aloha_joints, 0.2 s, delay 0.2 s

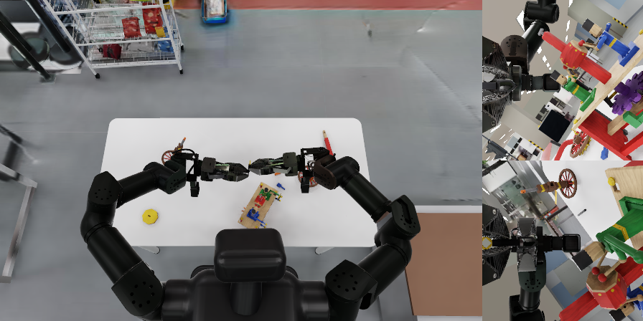R joints -57 -51 70 -89 99 -23 -53, 444 -22 244, -5 99 -15, -82 4 58, 8. L joints -84 46 -119 -86 -78 7 56, 429 0 225, -8 -99 -7, 82 -3 -57, 21. Camera 29 1 1346, 37 1 -93, 1 -100 -1
[-1.458, 0.795, -2.079, -1.508, -1.362, 0.124, 0.973, 0.22, -1.002, -0.885, 1.220, -1.550, 1.730, -0.407, -0.924, 0.09]

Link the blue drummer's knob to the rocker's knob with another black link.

[-1.464, 0.814, -2.083, -1.501, -1.365, 0.119, 0.995, 0.23, -1.002, -0.884, 1.220, -1.550, 1.730, -0.407, -0.924, 0.00]
